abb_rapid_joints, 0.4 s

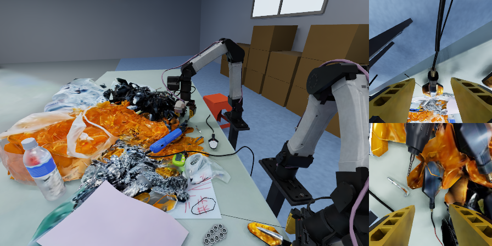R joints -1 98 67 -55 -6 -66, 312 -217 71, 6 11 -99, 91 -41 1, 61. L joints 72 98 52 -50 19 -71, 128 444 22, 28 -21 -94, 58 81 -1, 66. Camera 421 641 503, -11 -87 -49, -99 13 -1
T_ROB_R: MoveAbsJ [-0.8,98.3,66.7,-55.1,-6.2,-66.2], vmax, fine, tool0;
T_ROB_R: g_MoveTo 61.2;
T_ROB_L: MoveAbsJ [71.8,98.1,51.7,-50.5,19.4,-71.4], vmax, fine, tool0;
T_ROB_L: g_MoveTo 65.8;

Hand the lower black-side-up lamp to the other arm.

T_ROB_R: MoveAbsJ [-1.3,101.9,60.7,-45.9,-7.3,-64.7], vmax, fine, tool0;
T_ROB_R: g_MoveTo 60.4;
T_ROB_L: MoveAbsJ [70.7,94.6,58.2,-61.0,18.9,-70.5], vmax, fine, tool0;
T_ROB_L: g_MoveTo 66.0;
